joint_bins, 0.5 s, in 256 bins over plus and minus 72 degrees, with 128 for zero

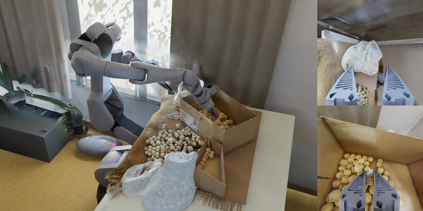R joints 8 -6 -112 -63 94 -38 0, 658 151 69, 39 40 -83, 84 -53 14, 26. L joints 154 -17 -14 -164 -97 20 25, 359 268 174, 93 1 -37, 37 -2 93, 119. Camera 880 -1466 1232, -28 78 -56, 94 34 0

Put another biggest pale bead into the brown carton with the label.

128 128 128 128 128 128 128 87 128 128 128 128 128 128 128 253
